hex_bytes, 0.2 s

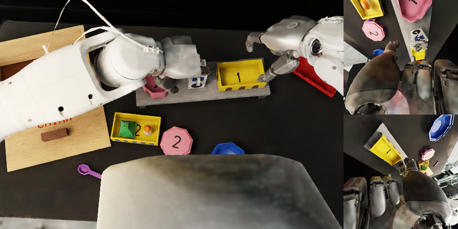R 215 610 319, -9 100 -1, 19 1 -98, 67, tips -63 -52 202, -62 -132 203, -28 -75 100, -8 -78 93, 10 -86 82. L 34 624 283, 8 98 18, 84 -16 52, 58, tips -53 63 198, -53 134 199, -26 77 97, -6 79 93, 13 86 84. Camera 783, 0 96 30, 100 0 0

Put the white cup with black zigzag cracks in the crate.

800800800800800800489800800800800800800800800800800800800800800800897972766861940A7E67A800800800800800800800800800800800800800800800
